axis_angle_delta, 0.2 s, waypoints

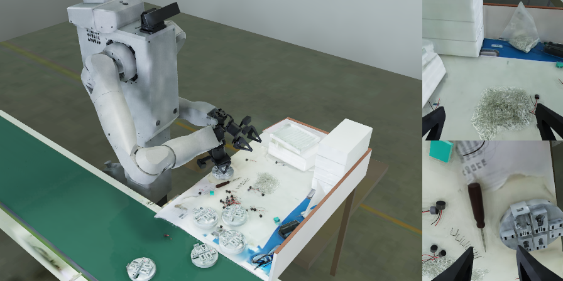R 365 95 83, 4 19 -98, -87 49 6, 42. L 448 244 162, 93 1 -36, 2 -100 2, 89. Camera 1230 -1276 1348, -46 68 -56, 83 56 0

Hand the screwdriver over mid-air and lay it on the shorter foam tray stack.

right position: 1.2 -1.1 -1.3; rotation: -0.39 -0.43 0.81 6.0; gripper: 4.1
